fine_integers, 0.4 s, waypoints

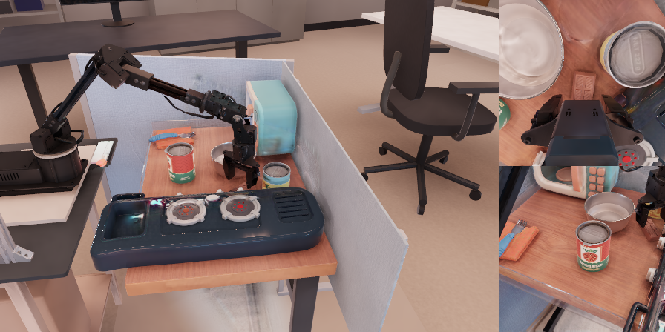R 428 -116 44, 2 4 -100, 71 -71 -1, 55. Camera 348 -822 537, 12 83 -55, 99 -14 0
42784,-11634,4429,-28740,-11936,-527,5494

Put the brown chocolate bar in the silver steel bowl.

42900,-11668,1284,-28764,-12005,-668,5594
